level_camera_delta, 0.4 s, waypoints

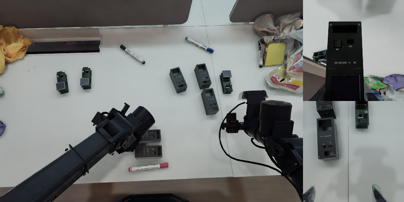R 292 615 195, -1 82 58, 100 -1 4, 61. L -148 625 175, -46 77 44, -52 17 -84, 39. Camera 756, 1 93 38, 100 -1 0

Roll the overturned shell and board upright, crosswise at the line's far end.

R500500500500500500501 L604473516524560473461
